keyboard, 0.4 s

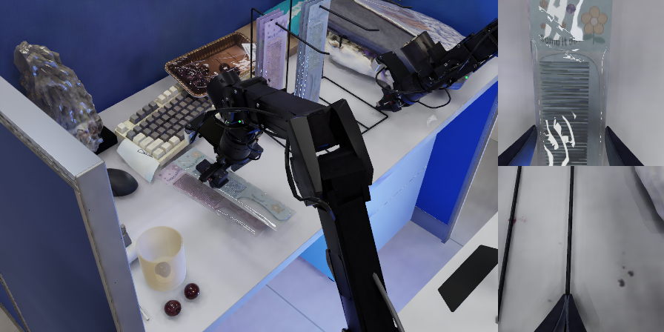R 310 831 1057, -50 78 37, 75 17 64, 4. L -46 787 783, -24 95 20, 64 0 77, 60. Camera 843, 0 70 72, 100 0 0

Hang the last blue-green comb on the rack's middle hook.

R> x4 L> d44 r22 w1 i7 e2 j8 x14
